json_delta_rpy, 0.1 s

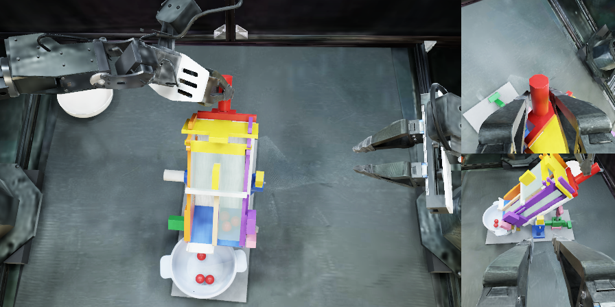R 29 -192 306, 8 87 -48, 100 -8 1, 20. L 163 5 247, 24 -70 -68, -53 -68 51, 20. Camera -173 -23 868, 35 2 -94, 2 -100 -1

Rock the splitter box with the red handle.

{"left": {"position": {"x": 3.5, "y": -0.6, "z": -3.7}, "rotation": {"roll": 0.1, "pitch": 1.8, "yaw": 0.0}, "grip": 0.29}}
